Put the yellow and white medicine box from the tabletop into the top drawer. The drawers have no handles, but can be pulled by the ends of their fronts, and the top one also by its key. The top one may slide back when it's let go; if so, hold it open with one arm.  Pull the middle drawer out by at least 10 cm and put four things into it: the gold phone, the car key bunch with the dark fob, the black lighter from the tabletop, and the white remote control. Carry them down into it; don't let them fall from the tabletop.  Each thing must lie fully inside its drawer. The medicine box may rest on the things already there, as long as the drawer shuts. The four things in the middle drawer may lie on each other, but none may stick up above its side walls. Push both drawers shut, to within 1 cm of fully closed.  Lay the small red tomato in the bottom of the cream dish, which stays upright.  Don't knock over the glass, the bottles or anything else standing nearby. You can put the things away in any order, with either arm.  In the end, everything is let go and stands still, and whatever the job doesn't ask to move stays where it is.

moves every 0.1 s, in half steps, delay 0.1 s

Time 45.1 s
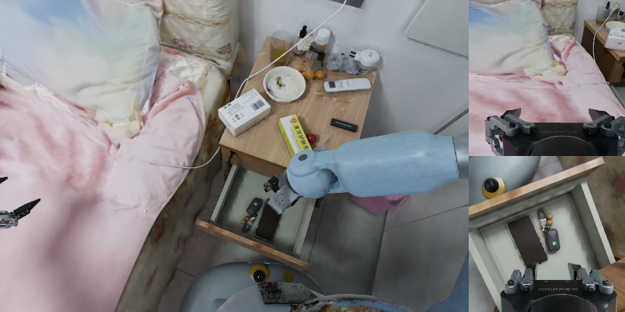C568 R533721305485598509431483570048e616593288 L384670300542560568586498449104e399639173

R518382491503522496500
R521384494500524498500
R525384494500526500500e519408430
R538396517500532500500e514406423
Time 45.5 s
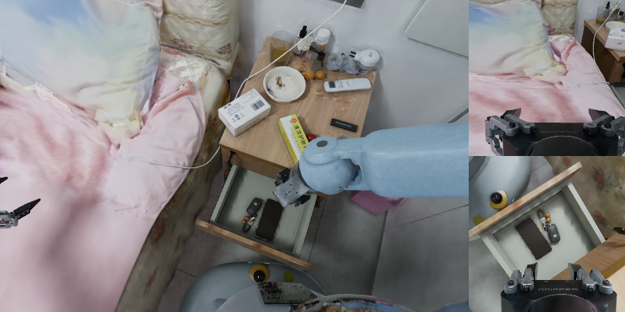C568 R538698302489599510444486582048e621577278 L384670300542560568586498449104e399639173

R554408538500536500500
R560444552496534501500
R554470559498530502500e503462462
R551484554498528502500e485458471
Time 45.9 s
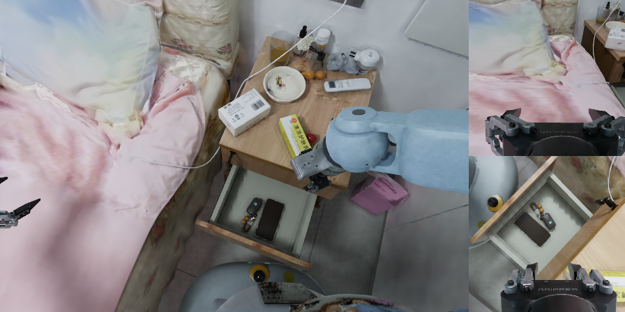C568 R548684307491599509464488593048e626566266 L384670300542560568586498449104e399639173

R554488561500524502500
R554498563497524504500
R554504561495526503500e488488498
R533504541498516502500e474476499
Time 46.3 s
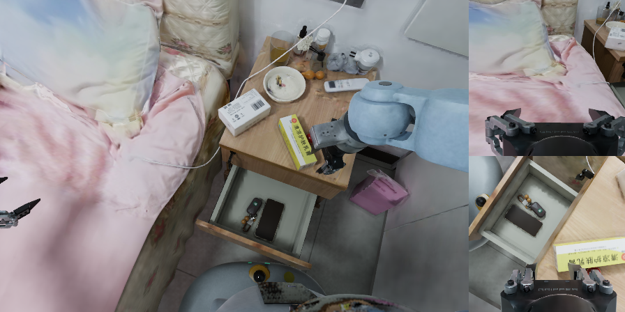C568 R558683318490599508481490598048e625562263 L384670300542560568586498449104e399639173

R538502546500516500495
R542502550497520504495
R552506558497524504500e488498510
R535504541498516502500e479488506
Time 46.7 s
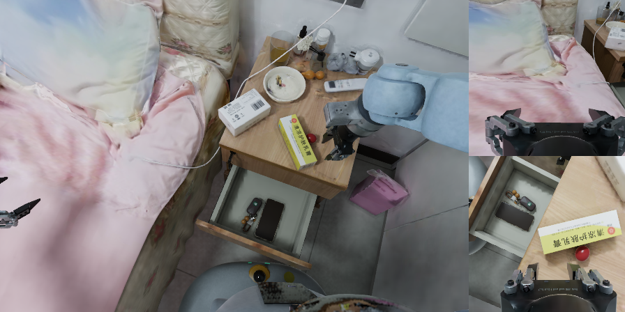C568 R565684326489599507494492600044e623560263 L384670300542560568586498449104e399639173

R539502544498516500500
R542502550497520504500
R552506560497524504500
R537504541498516502500e481498513
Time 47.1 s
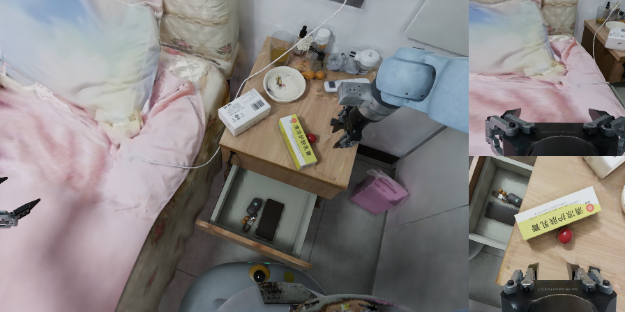C568 R573684335489599506507495600044e620561266 L384670300542560568586498449104e399639173

R537504541498516502500e477496516
R540502546498518502500
R546504549498518502500
R536504539498514502500
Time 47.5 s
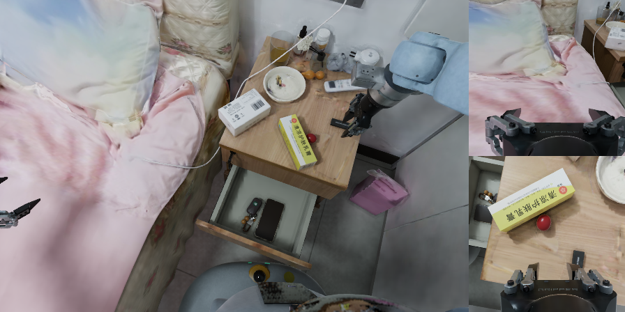C568 R581685343488599505519497598044e618562269 L384670300542560568586498449104e399639173

R522502526500510500500
R516500521500508500500e484498509
R515502519500508502500e482496511
R520502522500508500500
